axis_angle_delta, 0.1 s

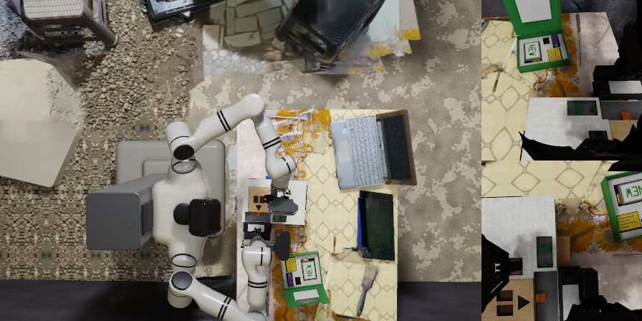R 244 -114 112, 1 0 -100, -5 -100 0, 22. L 311 2 101, -3 -47 -88, -100 6 0, 0. Camera 201 215 1998, -1 -3 -100, 100 0 -1

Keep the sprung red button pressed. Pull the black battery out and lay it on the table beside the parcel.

right position: -0.1 -1.7 0.0; rotation: 0.46 0.43 -0.78 0.3; gripper: 0.7
left position: -0.2 0.1 -0.3; rotation: 0.81 0.45 -0.37 0.6
